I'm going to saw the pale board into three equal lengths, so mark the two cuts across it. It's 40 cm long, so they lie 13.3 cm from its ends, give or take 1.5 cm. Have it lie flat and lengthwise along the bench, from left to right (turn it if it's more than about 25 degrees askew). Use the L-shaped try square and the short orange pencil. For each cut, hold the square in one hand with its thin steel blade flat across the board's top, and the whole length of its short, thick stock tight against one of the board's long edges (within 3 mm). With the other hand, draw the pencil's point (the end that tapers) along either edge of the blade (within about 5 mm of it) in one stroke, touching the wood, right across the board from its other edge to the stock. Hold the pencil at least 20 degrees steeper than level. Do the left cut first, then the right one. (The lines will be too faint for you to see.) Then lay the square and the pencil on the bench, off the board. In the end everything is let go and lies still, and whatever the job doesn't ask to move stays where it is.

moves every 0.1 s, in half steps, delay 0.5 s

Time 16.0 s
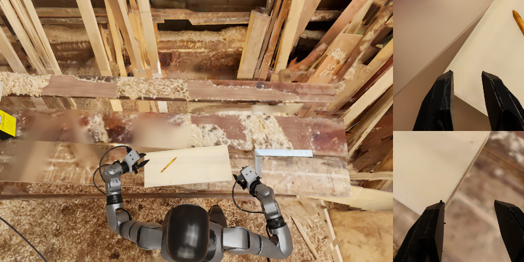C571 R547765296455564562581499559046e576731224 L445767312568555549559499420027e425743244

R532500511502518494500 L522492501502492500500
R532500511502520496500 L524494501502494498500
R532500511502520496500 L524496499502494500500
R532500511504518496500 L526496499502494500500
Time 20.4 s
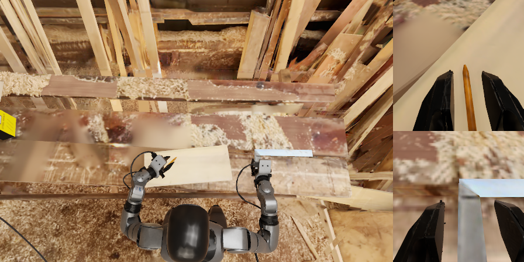C571 R571765310506552585600495496047e568744227 L473764309566548558566499425027e433753241

R500510500 L500510498
R500522500 L500520498500502500500
R498532500 L502526498
R498526498 L504520496
R498522498 L504518496
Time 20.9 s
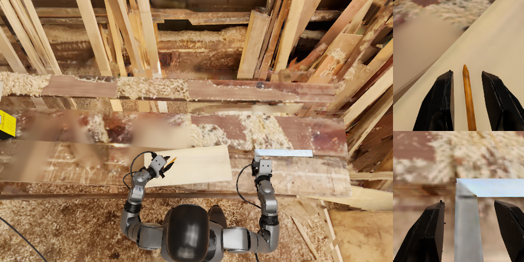C571 R572765310506553585600495496047e568744227 L473764309566548558566499425027e433753241

R498524498 L504518498
R498522500 L504516498
R496518498 L504512498
R496514498 L504508498
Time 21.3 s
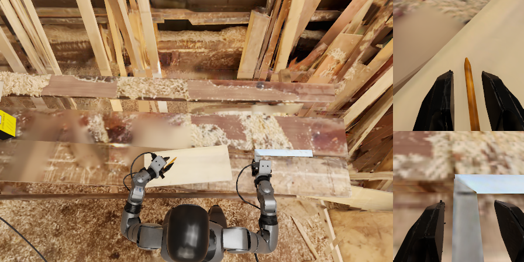C571 R572768310507552585600494495047e567745226 L472767309566548558567499425027e433753239

R496510498 L504506498
R496506498 L504504498
R494504498 L504504496
R494504498 L504504496
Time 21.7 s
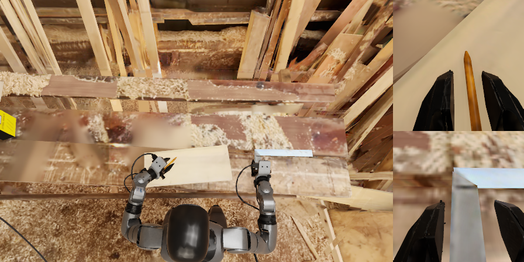C571 R573771310507552585600494495047e567745226 L472770309566548558567499425027e434754238

R496502500498500500460 L504504496498502500473
R496502500500500500460 L504504496498502500473
R498500500500500500469 L500504498498502500487
R498500500500500500474 L500504498498500500494
